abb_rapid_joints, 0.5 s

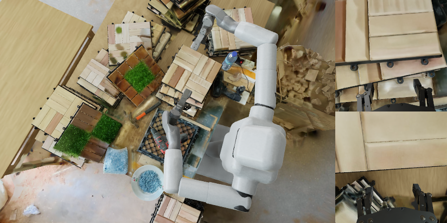R joints 101 78 -124 -59 21 -12 72, 357 -578 137, 4 17 -98, 98 -21 0, 72. L joints -82 6 101 -79 -57 34 -34, 354 -192 135, -13 -58 -81, -98 21 1, 72. Camera 364 106 1470, 5 -16 -99, -96 -29 0
T_ROB_R: MoveAbsJ [100.8,78.4,-124.2,-58.9,20.6,-12.4,72.0], vmax, fine, tool0;
T_ROB_R: g_MoveTo 72.4;
T_ROB_L: MoveAbsJ [-81.6,6.2,100.7,-78.6,-57.2,34.5,-34.0], vmax, fine, tool0;
T_ROB_L: g_MoveTo 71.7;

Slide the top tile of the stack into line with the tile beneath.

T_ROB_R: MoveAbsJ [99.8,78.4,-124.7,-63.3,20.7,-8.9,69.3], vmax, fine, tool0;
T_ROB_L: MoveAbsJ [-80.5,-4.7,99.9,-70.0,-54.3,41.8,-34.8], vmax, fine, tool0;
T_ROB_L: g_MoveTo 72.4;
